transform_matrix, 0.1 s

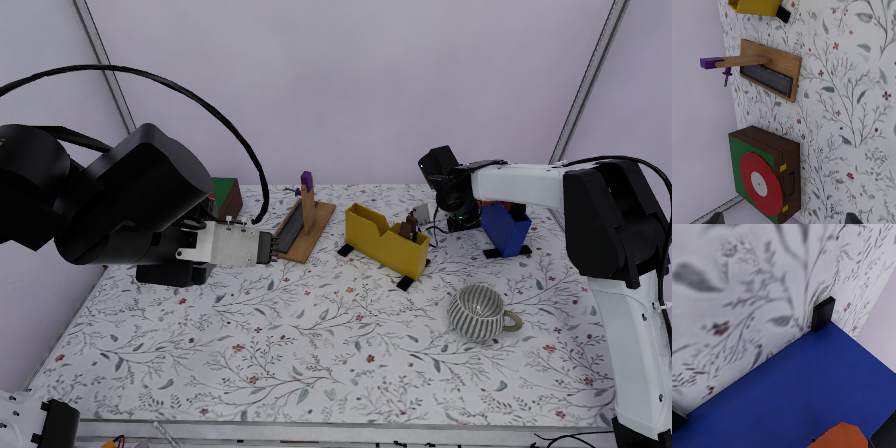R 520 -279 94, 58 -43 -69, 79 11 60, 14. L 188 175 319, 68 -19 -71, -71 9 -70, 54. Camera -166 -6 654, 76 3 -65, 3 -100 -2
right matrix: 0.181 0.791 0.584 0.520 0.895 0.113 -0.431 -0.279 -0.407 0.601 -0.688 0.094; gripper: 0.014
left matrix: -0.200 -0.706 0.679 0.188 -0.977 0.091 -0.193 0.175 0.075 -0.702 -0.708 0.319; gripper: 0.054

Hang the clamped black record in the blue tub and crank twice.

right matrix: 0.186 0.758 0.626 0.520 0.904 0.118 -0.411 -0.272 -0.386 0.642 -0.663 0.121; gripper: 0.000
left matrix: -0.200 -0.707 0.678 0.188 -0.977 0.091 -0.192 0.175 0.074 -0.701 -0.709 0.319; gripper: 0.055
